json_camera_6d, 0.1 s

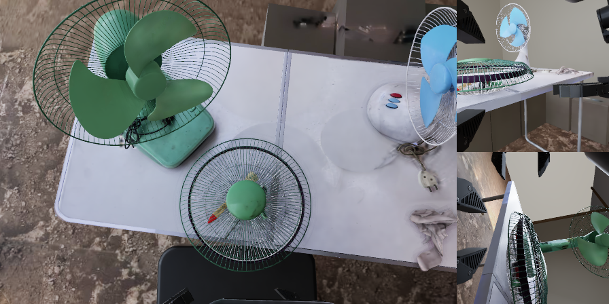R 111 378 905, -70 -69 18, 71 -63 33, 50. L -88 338 853, 82 -50 27, -13 30 95, 89. Camera 993, 0 -22 -98
{"right": {"position": [0.111, 0.378, 0.905], "rotation": [0.115, -0.351, -0.929, 0.706, -0.629, 0.326], "gripper": 0.050}, "left": {"position": [-0.088, 0.338, 0.853], "rotation": [0.551, 0.815, -0.178, -0.132, 0.296, 0.946], "gripper": 0.089}}

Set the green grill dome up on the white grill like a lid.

{"right": {"position": [0.117, 0.378, 0.904], "rotation": [0.113, -0.350, -0.930, 0.708, -0.628, 0.323], "gripper": 0.050}, "left": {"position": [-0.092, 0.339, 0.851], "rotation": [0.551, 0.815, -0.181, -0.131, 0.299, 0.945], "gripper": 0.090}}
